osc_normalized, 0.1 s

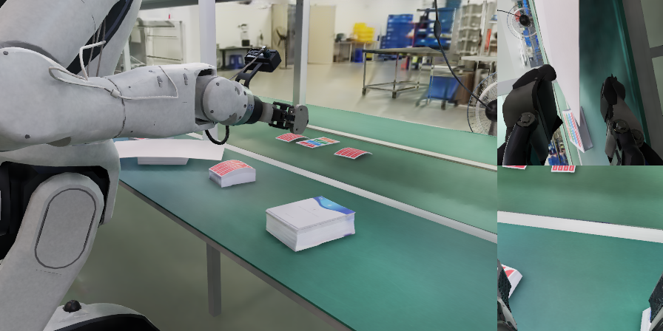R 351 -233 196, 95 17 -27, 17 -99 -1, 120. L 139 357 41, 71 -61 -34, -27 21 -94, 35. Camera -267 -864 370, 60 73 -31, 77 -64 0

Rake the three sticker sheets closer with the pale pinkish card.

[0.000, 0.000, 0.000, 0.000, 0.000, 0.000, -1.00, 0.000, 0.002, 0.000, 0.000, 0.000, 0.000, 0.44]
